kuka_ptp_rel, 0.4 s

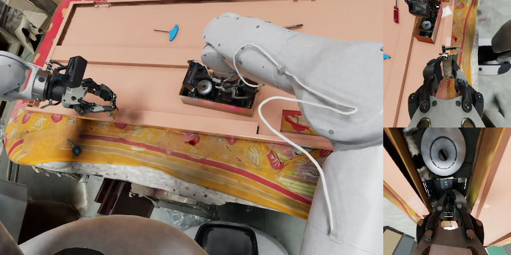R joints 22 -77 -41 -70 12 -25 53, 491 -81 53, 3 10 -99, 97 -24 0, 5. L joints -55 -51 85 -93 34 -46 44, 403 218 197, 0 -77 -64, -100 0 0, 22. Camera 148 -198 732, 32 31 -90, 11 -95 -29

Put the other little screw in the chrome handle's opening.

R: PTP_REL {A1 -0.08, A2 0.08, A3 0.03, A4 0.03, A5 -0.09, A6 -0.01, A7 0.03}
R: GRIP(15.7)
L: GRIP(0.0)
